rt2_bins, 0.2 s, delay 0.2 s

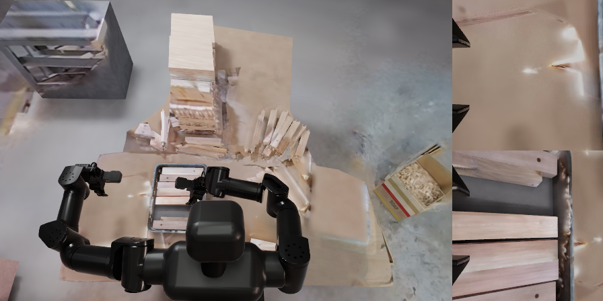R 378 158 81, -2 49 -87, 100 2 -1, 66. L 393 560 132, -1 -5 -100, -100 1 1, 64. Camera -89 -27 1428, 48 0 -88, 2 -100 1

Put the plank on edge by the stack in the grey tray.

0 128 128 128 128 128 128 99 128 128 128 128 128 128 101
